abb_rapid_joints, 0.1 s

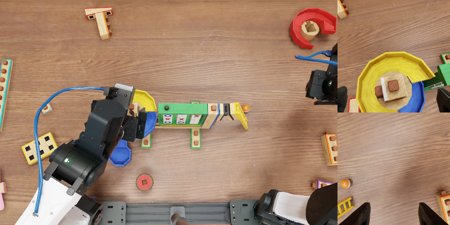R joints -21 86 79 -65 -2 -7, 312 -369 215, 30 -9 -95, -24 -97 1, 46. L joints -30 51 45 -37 -10 -11, 259 135 227, 71 -21 -67, -27 -96 2, 84. Camera 26 42 910, 31 -2 -95, -1 -100 2
T_ROB_R: MoveAbsJ [-21.2,86.4,79.2,-64.9,-1.8,-7.3], vmax, fine, tool0;
T_ROB_R: g_MoveTo 46.2;
T_ROB_L: MoveAbsJ [-30.2,51.3,45.2,-36.9,-10.3,-10.6], vmax, fine, tool0;
T_ROB_L: g_MoveTo 84.4;

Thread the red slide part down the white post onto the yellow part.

T_ROB_R: MoveAbsJ [-20.9,93.5,85.3,-61.3,-3.9,-13.5], vmax, fine, tool0;
T_ROB_R: g_MoveTo 39.8;
T_ROB_L: MoveAbsJ [-26.1,49.8,49.7,-45.5,-10.8,-11.2], vmax, fine, tool0;
T_ROB_L: g_MoveTo 85.3;
